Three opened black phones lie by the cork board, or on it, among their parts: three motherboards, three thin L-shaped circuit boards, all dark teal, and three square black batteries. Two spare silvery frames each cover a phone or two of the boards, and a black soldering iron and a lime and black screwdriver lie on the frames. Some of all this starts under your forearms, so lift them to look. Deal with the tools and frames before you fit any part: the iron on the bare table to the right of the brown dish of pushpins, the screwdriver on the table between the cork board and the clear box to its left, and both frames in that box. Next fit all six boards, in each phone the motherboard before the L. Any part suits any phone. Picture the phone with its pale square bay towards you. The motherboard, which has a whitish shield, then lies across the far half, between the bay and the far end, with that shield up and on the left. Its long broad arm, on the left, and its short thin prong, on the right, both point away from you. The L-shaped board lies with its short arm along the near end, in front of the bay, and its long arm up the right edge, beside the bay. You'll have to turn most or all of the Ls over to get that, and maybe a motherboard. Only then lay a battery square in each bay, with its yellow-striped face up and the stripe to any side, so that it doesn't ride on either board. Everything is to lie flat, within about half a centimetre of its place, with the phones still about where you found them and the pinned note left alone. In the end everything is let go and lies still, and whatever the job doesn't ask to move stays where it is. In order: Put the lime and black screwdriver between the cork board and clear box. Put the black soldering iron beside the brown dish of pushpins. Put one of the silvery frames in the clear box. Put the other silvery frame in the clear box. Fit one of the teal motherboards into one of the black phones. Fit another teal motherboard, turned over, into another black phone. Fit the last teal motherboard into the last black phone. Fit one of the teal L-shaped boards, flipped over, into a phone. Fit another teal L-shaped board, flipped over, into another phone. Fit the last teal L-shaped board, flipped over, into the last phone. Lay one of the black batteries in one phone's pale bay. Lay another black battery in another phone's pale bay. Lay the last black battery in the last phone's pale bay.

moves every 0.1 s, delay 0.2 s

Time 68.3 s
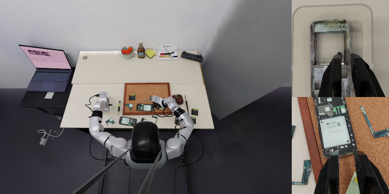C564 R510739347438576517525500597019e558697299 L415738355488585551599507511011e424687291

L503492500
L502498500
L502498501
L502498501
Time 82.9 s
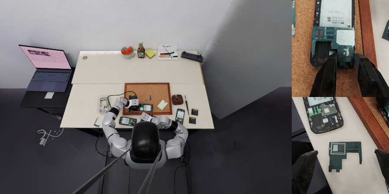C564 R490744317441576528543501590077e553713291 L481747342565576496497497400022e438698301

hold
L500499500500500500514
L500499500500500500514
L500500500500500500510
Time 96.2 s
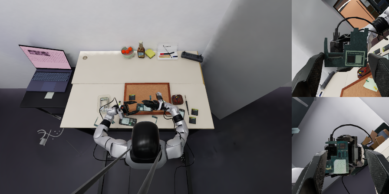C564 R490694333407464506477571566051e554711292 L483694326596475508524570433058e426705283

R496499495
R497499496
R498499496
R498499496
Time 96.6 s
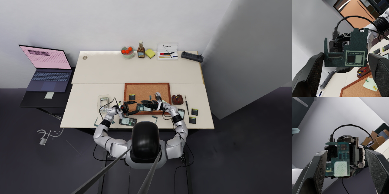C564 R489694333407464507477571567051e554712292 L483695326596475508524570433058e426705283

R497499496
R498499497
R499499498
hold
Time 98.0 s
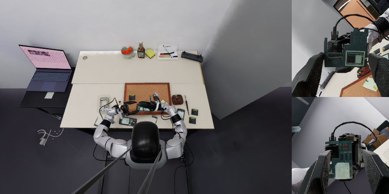C564 R485694331406465504476571566041e552712293 L483695326596475508524570433058e426705283

R494500498
R494499499
R495499499
R497499499
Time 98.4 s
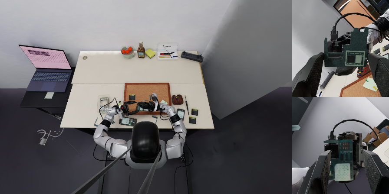C564 R483694330406466503476571566041e552712293 L483695326596475508524570433058e426705283

R498499500501499499494
R498499500501499499494
R499500500501500499488
R499500500501500499488
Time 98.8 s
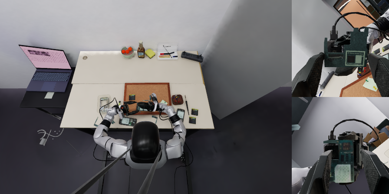C564 R482694330406466503476571566034e551712293 L483695326596475508524570433058e426705283

R499500500501500500488
R500500500500500500488
R500500500500500500488
R500500501500500500489
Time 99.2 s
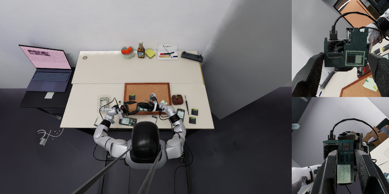C564 R482694330406466502476571566020e551712294 L483695326596475508524570433058e426705283

R500500501500500500494
R500500501500500500494
R500500500500500500494
R500500500500500500504
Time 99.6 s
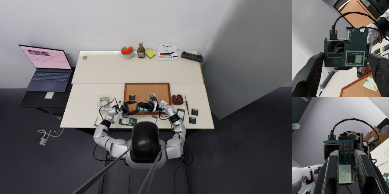C564 R482694330406466502476571566020e551712294 L483695326596475508524570433058e426705283

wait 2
R500500500500500500506 L500500499500500500514
L500500499500500500514
L500500500500500500509
hold
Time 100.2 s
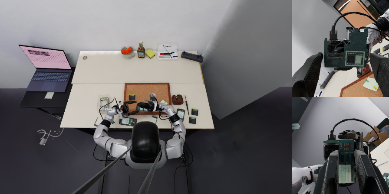C564 R482694330406466502476571566020e551712294 L483695326596475508524570433070e426705283

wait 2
R501500500 L497500499
R502500501 L494500497
R507499503 L487500494
R511499505 L482500493
R513502503501500497500 L483501495498498501495
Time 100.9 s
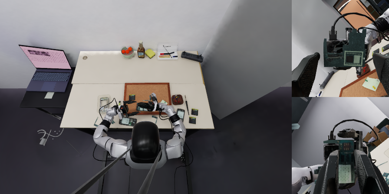C564 R483694330406467502476571566020e552711294 L481695325597475508523570432071e425704281

R514505500503500495500 L486504498496497502495
R521511497506499489500 L483510499490494505492
R527515495508498485500 L478514498486492507492
R533520495509499482500 L473517498484490509492
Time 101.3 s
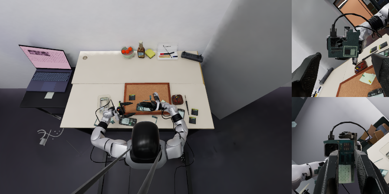C564 R488696331404473501481570569020e556709293 L476697324597479512524567430064e422701278

R535520494510498481500 L473517499484490509492
R523513495507498487500 L482510500489493506492
R524516496506498486500 L481510500489493506492
R527517495508498485500 L478514499486491508492
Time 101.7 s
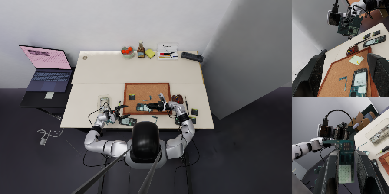C564 R499702329400495499496565576020e563703291 L467703323597494525524556421052e417695271

R524514497507500487500 L481512500489492507492
R524514497507499487500 L481512500489492506494
R529517496508499485500 L477515500486491507500
R525515498506500487500 L480513500488493507500
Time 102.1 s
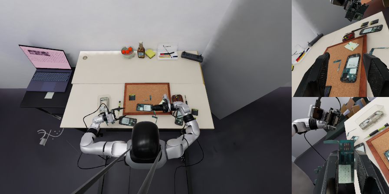C564 R507707327401510496503559580020e568699288 L461707323594505533527548416042e416688268

R525516498507500487500 L480514499488493507500
R529519497508499485500 L476518498486492508500
R526516498507500487500 L478516498488492507500
R526518498507499487500 L477518498488492507500
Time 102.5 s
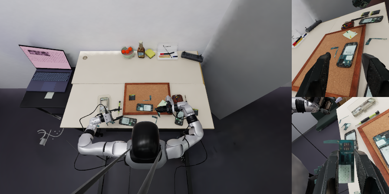C564 R516713326404529498513551585020e571695285 L454712322590520539530537412041e415684266

R529521498507499486500 L473523497486491508500
R529520499506500486500 L473522497487492508500
R529522500507501486500 L472523497487492508500
R532524499508500485500 L470525496486491509500
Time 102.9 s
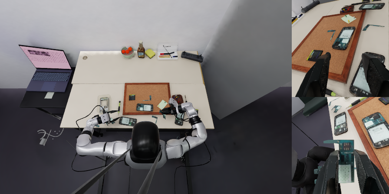C564 R525719325410544498519541589020e574693282 L447718321585532542535527410041e415681266

R530522499507500486500 L472524496487491509500
R531522500507500485500 L470525495486491509500
R533525500508500484500 L468527494485491510500
R531522500507501485500 L470525494486492509500
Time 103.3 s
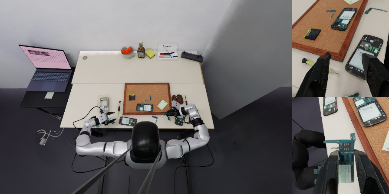C564 R533726324418557501523531592020e575691279 L440725321578544544540518410041e415680266

R532522500508501485500 L471526493486492509500
R533523500508501485500 L470526492485492510500
R532522500507500485500 L471525492486493510500
R528518500506500487500 L474522492487493508500
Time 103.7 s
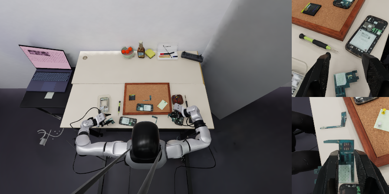C564 R544735323430572507527517595020e577690275 L430734320568559543548508412041e415682266

R526516500505501488500 L477520493489494507500
R524515499505501490500 L478517493490495507500
R520512499504501491500 L481515493491496506500
R518510499503501493500 L483512494492496505500
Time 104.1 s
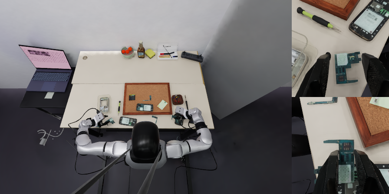C564 R550740323438578510527509596020e577690274 L425739319563567540552503414041e415683267

R515507500502502494500 L486510494494497504500
R514507499501502495500 L487509495495497504500
R513506499501502495500 L488508494495497504500
R514507499501501494500 L488508495495497504500
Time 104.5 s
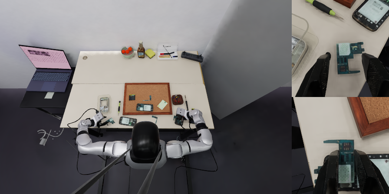C564 R553742323443581513527504596020e577690273 L422742318559571538554500416041e415685268

R514507499501501494500 L488508495495497505500
R513506498501501495500 L488506496496498504500
R510504498500502497500 L490505495497499503500
R509502498 L491503496498499503500
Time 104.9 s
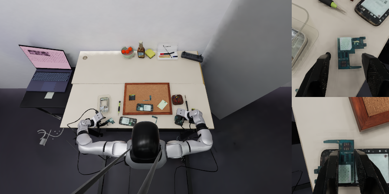C564 R555744323446583514526501596020e577690272 L420744318557574536556498417041e415685268

R508501499 L493502496498499503500
R508501499 L494501497498499502500
R508501499 L495501496498499502500
R507501499 L494501496498499502500
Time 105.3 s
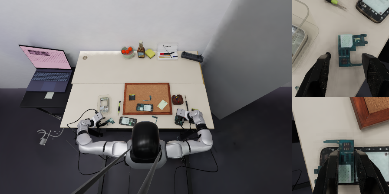C564 R556744322446583514527501596020e578690272 L420744318557574536556498417041e415686268

R505501499 L495501497
R503500500 L497501498
R502500501 L497501499
hold
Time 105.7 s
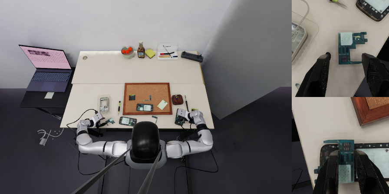C564 R557745322447584514528501596020e578690272 L419744317556575536556498417041e415685268

hold
hold
hold
R501502500501499500500
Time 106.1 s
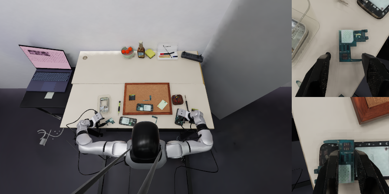C564 R558745322448584514528501596020e578690272 L418744317555576536557498418041e415685268

R502504501
R502507501
R502509500501498501500
R502509500
R500508500
R499508499
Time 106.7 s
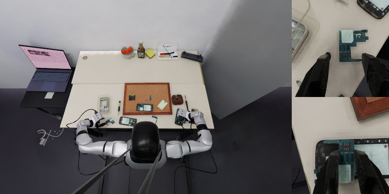C564 R559748323448584516527499596020e577692272 L418744317555576536557498418041e415685268

R498506499
R498505499
R498503499
R498502499
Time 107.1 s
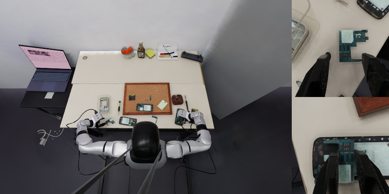C564 R559749323448584515527499596020e577693273 L418744317555576536557498418041e415686268

R498501499
R498501499
hold
hold
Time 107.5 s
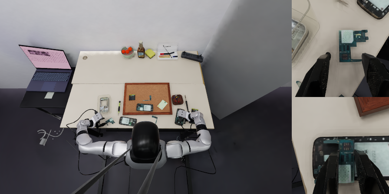C564 R559750322448584515526499596020e577693273 L418744317555576536557498418041e415686268

hold
hold
R499500501500500500490
R498500501
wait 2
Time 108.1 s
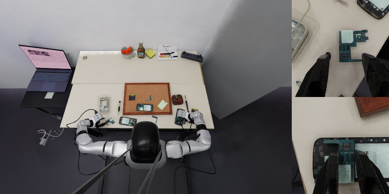C564 R559750323448584515526499597020e577693273 L418744317555576536557498418041e415686268

R500500500500500499514
R500500500500500500514
R500500500500500500511
hold
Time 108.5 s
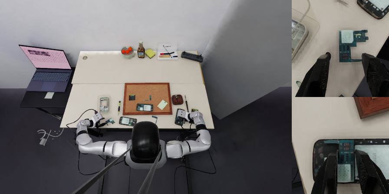C564 R558750323448584514526499597031e577693273 L418744317555576536557498418041e415686268

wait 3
R501495500
R501490500
R500482500
R498476500
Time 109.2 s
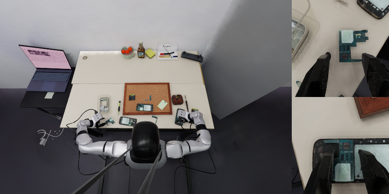C564 R559749323449585515526499597033e577692273 L418744317555576536557498418041e415686268

R498482500
R498491500
R498498500
hold
